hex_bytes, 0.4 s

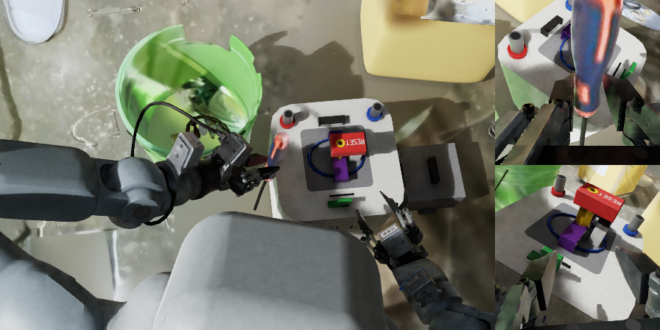R 231 1123 306, -34 41 85, 80 -36 49, 54. L 43 1074 367, 72 60 34, 58 -25 -77, 25. Camera 1450, 0 95 32, 100 0 0

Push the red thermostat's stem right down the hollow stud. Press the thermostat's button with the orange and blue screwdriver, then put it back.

73B8207BB8F186A6757585D974A77087F6DA702FFF
